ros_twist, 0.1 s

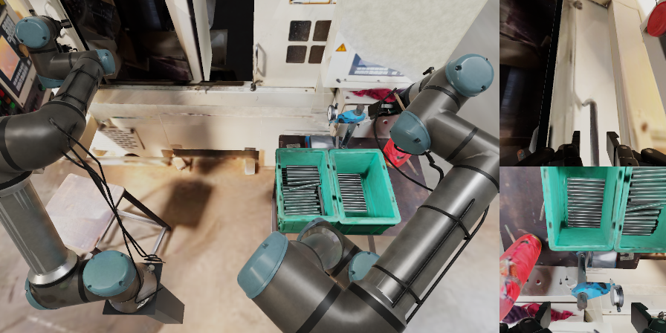R 383 -407 414, 48 2 -88, -3 100 1, 88. L 804 680 401, 82 35 -46, -39 92 0, 33. Camera -192 -21 1044, 54 0 -84, 1 -100 1

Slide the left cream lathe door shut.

right_twist: {linear: {x: 0.000, y: 0.000, z: 0.000}, angular: {x: 0.00, y: 0.00, z: 0.00}}
right_gripper: {position: 0.088}
left_twist: {linear: {x: 0.000, y: 0.000, z: 0.000}, angular: {x: 0.00, y: 0.00, z: 0.00}}
left_gripper: {position: 0.033}
